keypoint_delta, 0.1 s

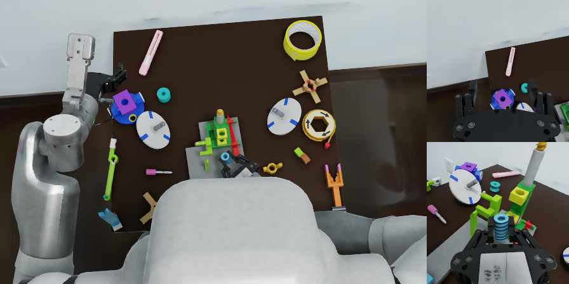R 33 1184 307, -62 16 77, 75 -16 64, 18. L -228 987 447, 6 59 81, 100 2 -9, 70. Camera 1291, 0 96 28, 100 0 0

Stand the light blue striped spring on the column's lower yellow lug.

R498510506508470511491479494
